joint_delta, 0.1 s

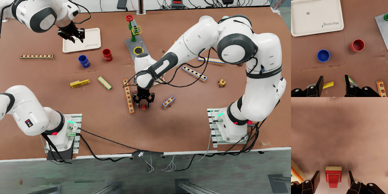R joints 44 36 24 -117 20 136 52, 109 11 19, -50 1 -87, -2 -100 0, 58. L joints -52 -28 29 -143 21 125 -36, 423 369 303, 19 -1 -98, -1 -100 1, 45. Camera -257 11 1030, 39 -1 -92, -5 -100 -1

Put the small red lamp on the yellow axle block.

R499498499501501496501499 L500500500500500500500499
